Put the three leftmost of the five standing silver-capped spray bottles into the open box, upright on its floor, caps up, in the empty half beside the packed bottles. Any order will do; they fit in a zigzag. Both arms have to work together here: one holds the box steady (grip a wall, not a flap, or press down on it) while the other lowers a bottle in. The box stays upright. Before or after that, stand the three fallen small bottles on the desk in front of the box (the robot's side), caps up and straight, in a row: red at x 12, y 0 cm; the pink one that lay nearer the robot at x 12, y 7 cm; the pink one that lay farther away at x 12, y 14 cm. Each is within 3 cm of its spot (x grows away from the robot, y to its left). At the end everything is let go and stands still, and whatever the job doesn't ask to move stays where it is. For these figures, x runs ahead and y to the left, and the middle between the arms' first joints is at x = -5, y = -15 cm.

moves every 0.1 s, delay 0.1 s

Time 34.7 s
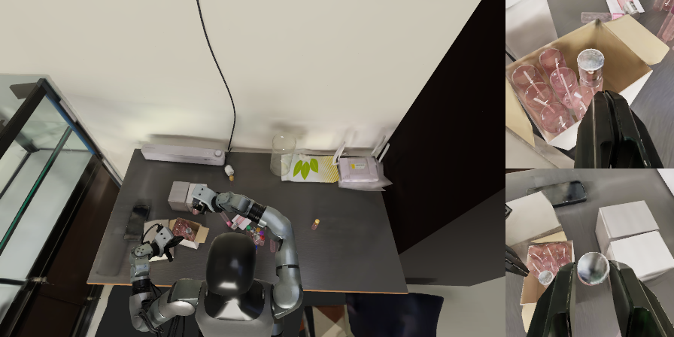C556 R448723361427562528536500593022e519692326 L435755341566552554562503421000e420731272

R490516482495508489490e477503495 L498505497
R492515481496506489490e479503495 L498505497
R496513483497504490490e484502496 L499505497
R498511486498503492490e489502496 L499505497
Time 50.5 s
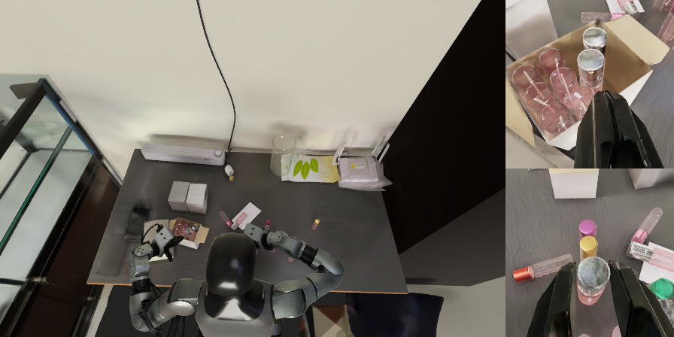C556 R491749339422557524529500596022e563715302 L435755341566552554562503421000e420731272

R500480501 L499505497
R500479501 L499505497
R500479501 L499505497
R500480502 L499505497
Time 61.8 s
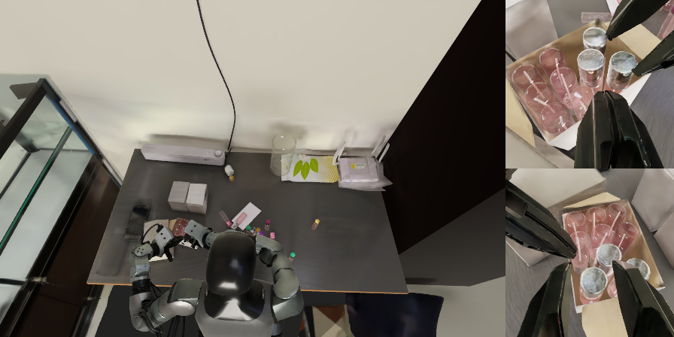C556 R441749343427557537544499590029e517722318 L435756341566552554562503421000e420731272

R500497502 L499505497
R500497502 L499505497
R500497502 L499505497
R500497501 L498505497
R500499501 L498505497
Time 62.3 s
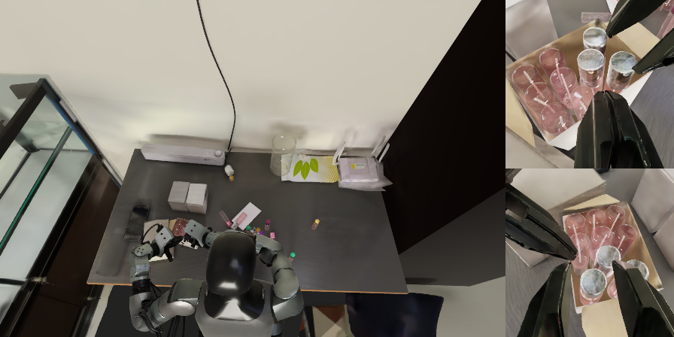C556 R441748343427557537544499590029e517721318 L435756341566552554562503421000e420731272

L499505497
L499505497
L499505497
L499505497
L499505497
L498505497
R500499499501499500500e500500500 L498505497
R497498496504495499500e500498501 L499505497
R494497490508489497500e499495503 L499505497
R491497483513482495500e498492504 L499505497
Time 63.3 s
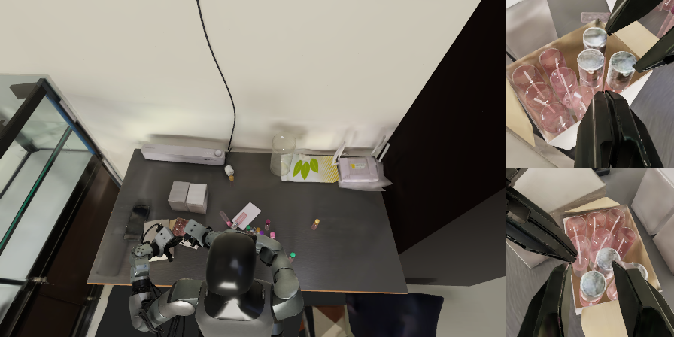C556 R440747343425556536540495591029e517720319 L435756341566552554562503421000e420731272

R490499477517477493500e497490505 L499505497
R492502472520472491500e497488505 L499505497
R495506468523468488500e496487506 L498505497
R500512466524464484500e496485506 L498505497
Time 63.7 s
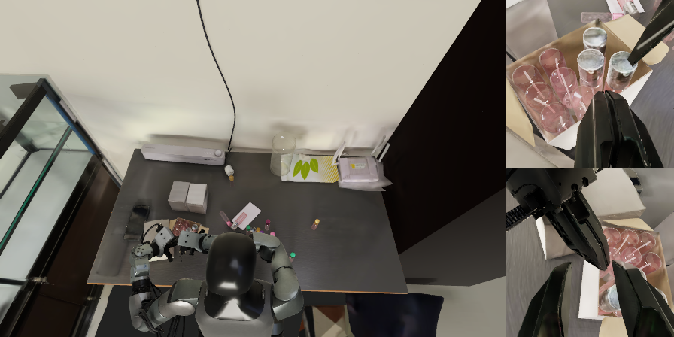C556 R436747333421557523508472596029e516716321 L435756341566552554562503421000e420731272

R507518466525462480500e495483505 L499505497
R516524470526462477500e495482505 L499505497
R526528475527463474500e496482505 L499505497
R535531483527464471500e496482504 L498505497
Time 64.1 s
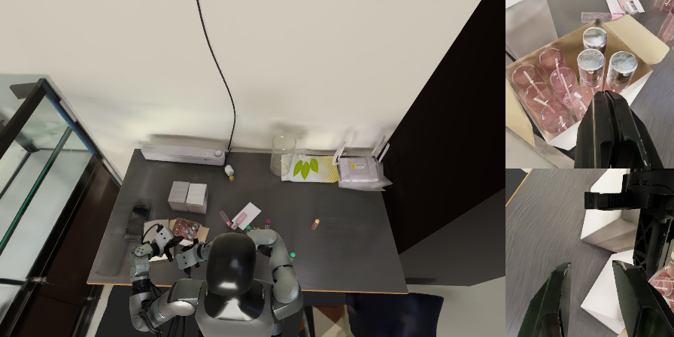C556 R440753321432573507455451575029e514709323 L435756341566552554562503421000e420731272

R542531492528466469500e496481503 L499505497
R548528502528470467500e496481503 L499505497
R552524510527473467500e496482502 L499505497
R552517518526477468500e498483501 L499505497
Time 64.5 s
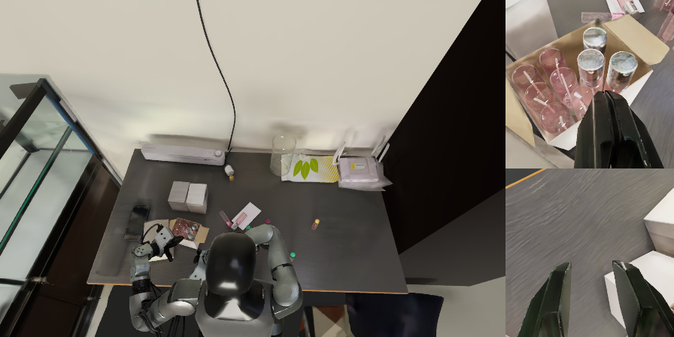C556 R455762319461591512415459532029e512702324 L435756341566552554562503421000e420731272

R551511523525481470500e498484501 L498505497
R546505524523484473500e498486500 L498505497
R541500525520488477500e499488500 L499505497
R534497524517491481500e500490500 L499505497
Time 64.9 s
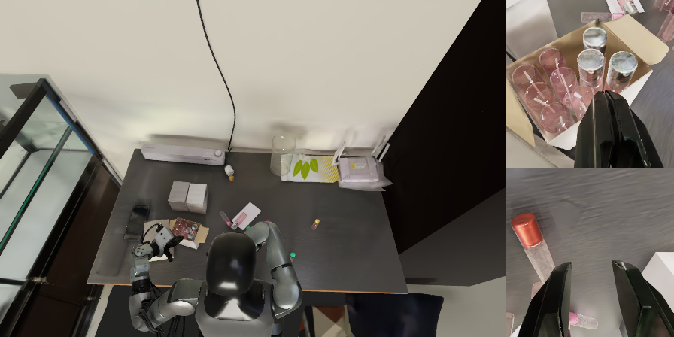C556 R470765324485595529402483506029e511697324 L435756341566552554562503421000e420731272

R526497519513494485500e500493500 L499505497
R517498513509497491500e500497500 L499505497
R509499508505499496500e501499500 L498505497
R504500506503500499500 L498505497
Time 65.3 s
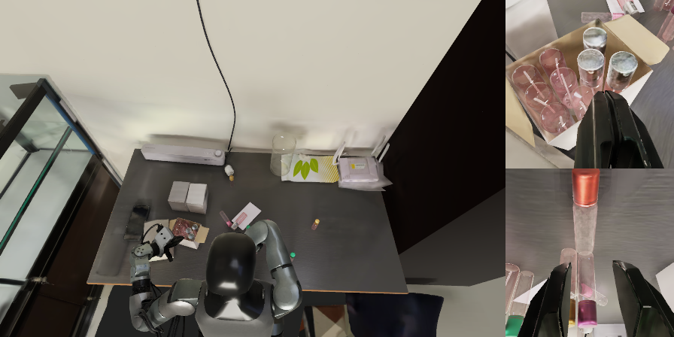C556 R478764329498591541400499496029e511694324 L435756341566552554562503421000e420731272

R502500505 L499505497
R502500505 L499505497
R501499505 L499505497
R501500504 L499505497
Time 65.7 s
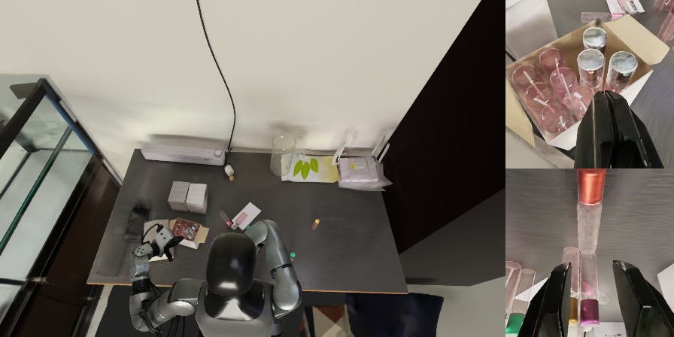C556 R478764329498591541400500495029e511694324 L435756341566552554562503421000e420731272

R501500504 L498505497
R501500503 L498505497
L499505497
L499505497
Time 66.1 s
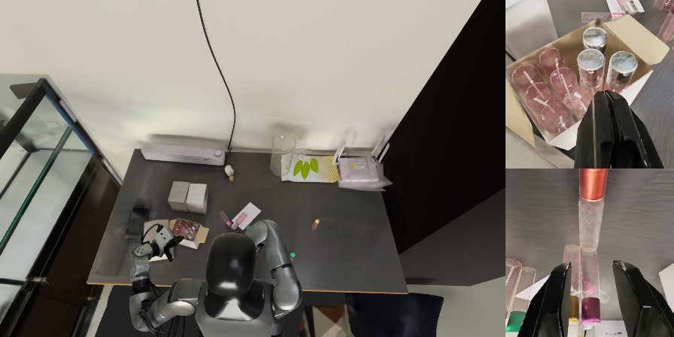C556 R478764330498591542400500496029e511694324 L435756341566552554562503421000e419731272

L499505497
L499505497
L498505497
L499505497
R500504500 L499499499
R501508501 L500494500
R500511501 L501490500
R499508500 L501491501
